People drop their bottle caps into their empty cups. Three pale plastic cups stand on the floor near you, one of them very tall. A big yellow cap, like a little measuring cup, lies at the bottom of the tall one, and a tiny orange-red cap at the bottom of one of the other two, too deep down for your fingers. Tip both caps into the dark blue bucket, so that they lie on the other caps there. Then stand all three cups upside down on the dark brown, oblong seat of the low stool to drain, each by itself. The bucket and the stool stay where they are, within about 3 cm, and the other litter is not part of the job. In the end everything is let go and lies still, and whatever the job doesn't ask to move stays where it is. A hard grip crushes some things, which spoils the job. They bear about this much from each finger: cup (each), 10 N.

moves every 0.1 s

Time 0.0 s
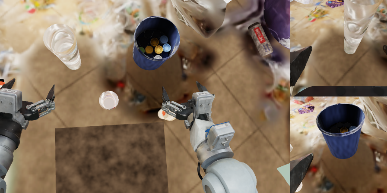C577 R550654283484557580598501519102e591600137 L451657281511559580599497488101e432604131

L502505502504502499500
L503510503509503499500
L504521501511505499500
L506525501512506498500e481496505
L505528502513506497500e482500512
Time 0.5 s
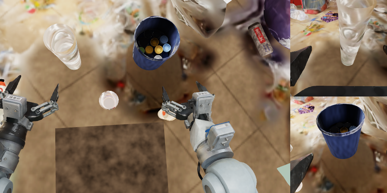C577 R550654283484557580598501519102e591600137 L453661285519539590598498480101e428603132

L506527505514506497500
L508529508513505497500
L508529511513505497500
L509526514511505497500e501514535
L506523514507503498500e499512534
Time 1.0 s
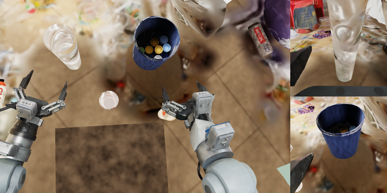C577 R550654283484557580598501519102e591600137 L457671291529515595596499471101e428609144

L506516513505503499500
L505510507502502499500
L504507507501501499500
L505505507502501499500
L504504508
